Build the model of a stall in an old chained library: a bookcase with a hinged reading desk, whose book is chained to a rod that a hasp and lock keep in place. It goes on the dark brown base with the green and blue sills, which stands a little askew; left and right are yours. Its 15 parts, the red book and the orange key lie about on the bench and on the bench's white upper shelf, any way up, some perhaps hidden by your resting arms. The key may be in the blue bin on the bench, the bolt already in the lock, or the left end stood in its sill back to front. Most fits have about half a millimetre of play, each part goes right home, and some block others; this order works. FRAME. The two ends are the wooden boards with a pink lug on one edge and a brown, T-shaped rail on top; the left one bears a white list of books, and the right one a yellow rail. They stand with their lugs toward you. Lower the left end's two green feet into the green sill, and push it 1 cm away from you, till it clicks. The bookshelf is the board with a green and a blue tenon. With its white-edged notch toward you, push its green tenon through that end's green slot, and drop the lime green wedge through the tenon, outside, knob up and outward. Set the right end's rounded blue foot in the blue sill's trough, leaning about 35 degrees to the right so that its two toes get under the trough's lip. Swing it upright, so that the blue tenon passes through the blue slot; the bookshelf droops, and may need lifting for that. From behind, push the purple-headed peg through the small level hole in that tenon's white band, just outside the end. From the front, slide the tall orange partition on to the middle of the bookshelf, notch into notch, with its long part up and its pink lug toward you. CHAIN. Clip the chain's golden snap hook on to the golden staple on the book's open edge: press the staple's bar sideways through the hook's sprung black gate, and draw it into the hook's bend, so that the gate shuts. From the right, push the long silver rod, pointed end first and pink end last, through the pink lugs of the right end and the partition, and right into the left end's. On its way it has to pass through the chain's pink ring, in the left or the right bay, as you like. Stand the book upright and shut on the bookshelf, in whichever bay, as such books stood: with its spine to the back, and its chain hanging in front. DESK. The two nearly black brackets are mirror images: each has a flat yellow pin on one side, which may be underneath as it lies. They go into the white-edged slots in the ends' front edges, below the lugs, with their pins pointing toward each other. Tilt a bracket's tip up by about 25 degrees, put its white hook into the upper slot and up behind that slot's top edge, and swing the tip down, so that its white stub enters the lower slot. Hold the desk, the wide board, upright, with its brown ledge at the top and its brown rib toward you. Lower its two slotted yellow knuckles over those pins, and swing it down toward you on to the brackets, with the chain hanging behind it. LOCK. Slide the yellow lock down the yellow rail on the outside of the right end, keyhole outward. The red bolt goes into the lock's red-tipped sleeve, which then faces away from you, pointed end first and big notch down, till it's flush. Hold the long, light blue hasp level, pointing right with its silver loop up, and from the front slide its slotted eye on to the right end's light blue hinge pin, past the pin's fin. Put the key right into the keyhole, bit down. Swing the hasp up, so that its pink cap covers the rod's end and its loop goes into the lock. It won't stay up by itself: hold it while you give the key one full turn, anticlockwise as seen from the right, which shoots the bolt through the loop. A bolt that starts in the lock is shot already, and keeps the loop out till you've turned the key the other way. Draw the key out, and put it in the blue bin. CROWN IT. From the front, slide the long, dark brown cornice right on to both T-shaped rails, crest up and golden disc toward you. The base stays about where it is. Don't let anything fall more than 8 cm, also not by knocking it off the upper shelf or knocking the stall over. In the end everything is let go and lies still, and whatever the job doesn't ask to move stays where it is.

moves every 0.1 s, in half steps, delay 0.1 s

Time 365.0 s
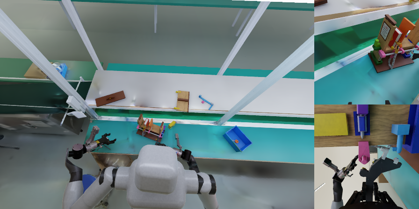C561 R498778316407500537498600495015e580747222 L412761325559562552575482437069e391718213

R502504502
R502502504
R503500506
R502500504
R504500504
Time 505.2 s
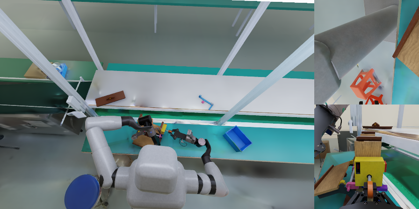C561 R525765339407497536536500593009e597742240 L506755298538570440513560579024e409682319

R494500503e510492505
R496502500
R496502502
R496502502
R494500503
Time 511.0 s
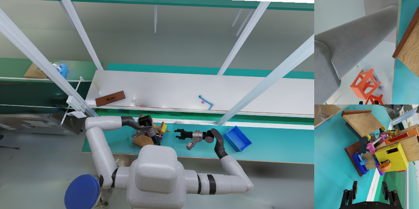C561 R540768334415548521473425560050e619716247 L506755298538570440513560579024e409682319

R499506514508506501500e500502498
R498508520508508503500e498504500
R498512524510508503500e498506502
R496510528514508503500e496506504
R496508528518508504500e496506504
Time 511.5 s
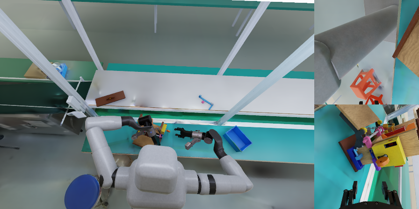C561 R539770339415544530477419554050e618717248 L506755298538570440513560579024e409682319

R494508529521508506500e496506504
R494506525521506506500e497508506
R492502521523504506500e497508506
R489498515525502508500e497508506
R487496507525500510500e495508506
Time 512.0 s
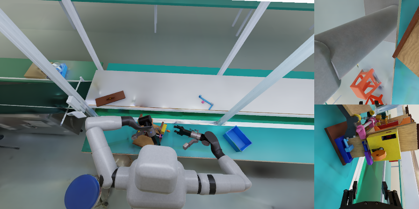C561 R538770345415531543485408537050e618718249 L506755298538570440513560579024e409682319

R484494499523498510500e495508506
R483492491523496510500e495508506
R483490485523492510500e495508506
R482490479521490510500e495508506
R482490477519490510500e497506506
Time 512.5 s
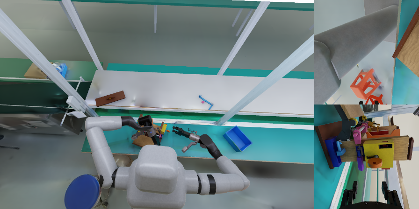C561 R534768344411513544493401515050e617720250 L506755298538570440513560579024e409682319

R482490473517490509500e496506504
R484492475513492509500e496504504
R488492477511492507500e498504504
R490496481508494505500e498504502
R495496490504496504500e498502502
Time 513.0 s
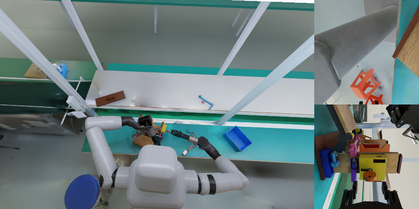C561 R531765337407501537500400501050e616721251 L506755298538570440513560579024e409682319

R496500496e498502502
hold
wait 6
R484502505e494510505
R455504518502500502500e481528512
R448498523e477532516
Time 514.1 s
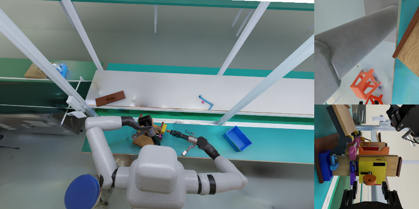C561 R528765337407500536500400500050e615722252 L506755298538570440513560579024e409682319

R471496513e487518509
R494496505
hold
hold
hold
R500498502502502500460
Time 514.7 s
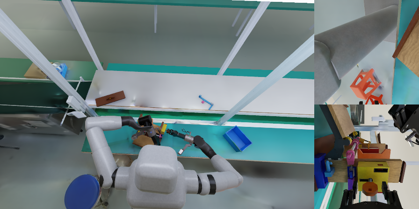C561 R523765339407499536501400499050e612726254 L506755298538570440513560579024e409682319

R498498502502502500460
R498500498500500500462
R500502498500500500471
R500500498500500500471
R500500500500500500471
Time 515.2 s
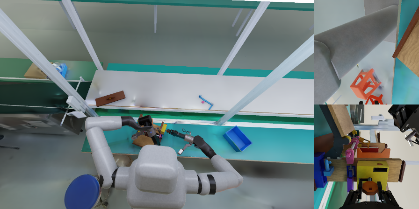C561 R522765340407498536501400498030e613726254 L506755298538570440513560579024e409682319

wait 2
R500500500467498513490
R500500500432498526490
R498502500424498529490
R500502498426498529490
R502502498426498529490
R500500498424496529490
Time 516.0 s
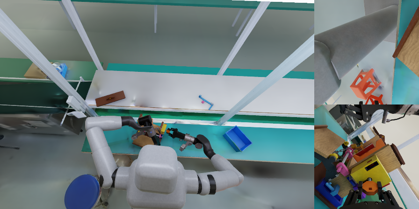C561 R522765340407498537525421556030e613724256 L506755298538570440513560579024e409682319

R500500498422496529490
R500500500420496529490
R500500498418496531490
R500500498416496531490
R500500498418498531490
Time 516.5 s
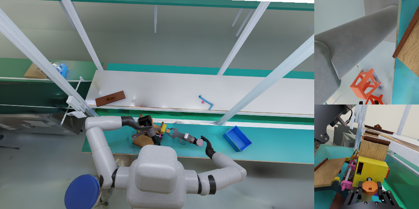C561 R522765340407498537537487592030e616719261 L506755298538570440513560579024e409682319

R500500498424498529490
R500500498424498529490
R500500500424498529490
R502500500426498529490
R502500500426498529490
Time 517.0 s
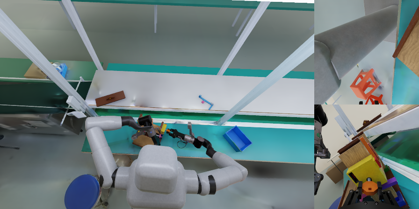C561 R522765340407498537528562573030e617718262 L506755298538570440513560579024e409682319

R502500500424498529490
R500498500424498529490
R500498500424498529490
R500500500424498529490
R502500502459500516490
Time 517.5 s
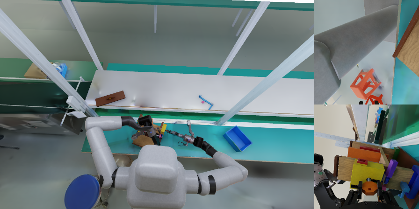C561 R522765339407498536502599511030e617717262 L506755298538570440513560579024e409682319

R502500502492500503490
hold
hold
R500498502500500500516
R500498502500500500516
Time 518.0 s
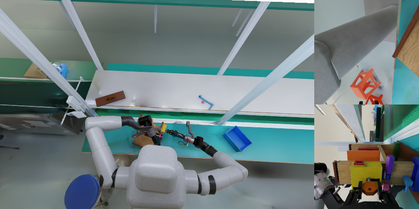C561 R522765339407498536498600500030e617717262 L506755298538570440513560579024e409682319

R500500502500500500514
hold
hold
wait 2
R500500500537500485500
R500500500576502471500
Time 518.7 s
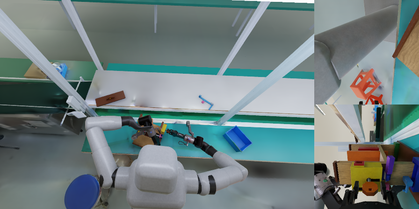C561 R522765340407499536501600506045e617717261 L506755298538570440513560579024e409682319

R500496500584502469500
R500500496582500469500
R500498496584500469500
R500502498584502469500
R500502498584502469500
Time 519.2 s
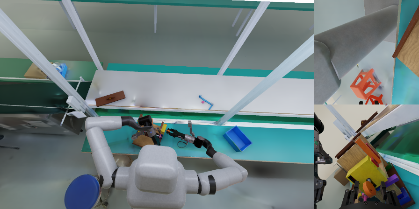C561 R523764340407499536528561574045e616718260 L506755298538570440513560579024e409682319

R500502498584502469500
R500500498584502469500
R500500498582502469500
R500500498582500469500
R500500498584500469500
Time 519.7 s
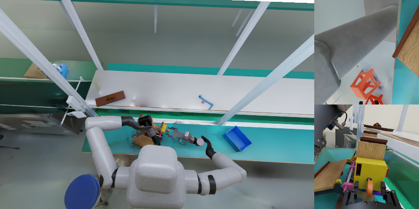C561 R522765340407499536535478591045e615720259 L506755298538570440513560579024e409682319

R502500500584502469500
R502500500586502468500
R502498498590502468500
R500498498595502466500
R500498498601502463500e481530468
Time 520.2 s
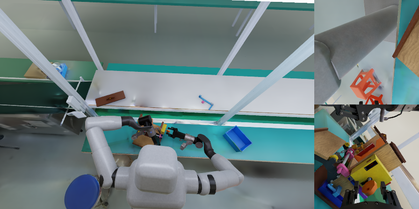C561 R522765340407500536520416551045e613725256 L506755298538570440513560579024e409682319

R500496496607500461500e484524473
R499496494574500473500e490514483
R499494492537498489500
R499498494506498499500
hold
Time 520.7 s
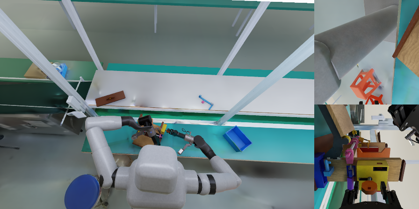C561 R523765340407499536502400500045e611729252 L506755298538570440513560579024e409682319

hold
hold
hold
R498502500500500500460
R498502500500500500460
R498502500500500500468
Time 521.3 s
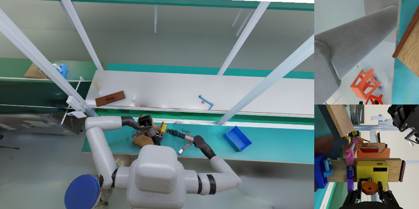C561 R522765340407498536502400500031e611729252 L506755298538570440513560579024e409682319

R500502500500500500471
R500500500500500500471
R500500500500500500471
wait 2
R500500500463500513490
R500500500426500529490
R500502498416498531490
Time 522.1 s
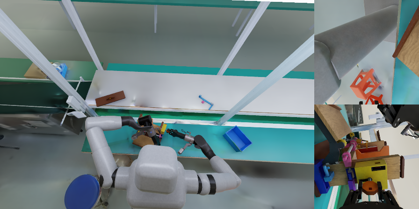C561 R522765340407498537510403520030e611729252 L506755298538570440513560579024e409682319

R500502498416496531490
R500502498413496534490
R500500498407496536490e521462536
R500500498401496539490e519462534
R502500498395496539490e516468527
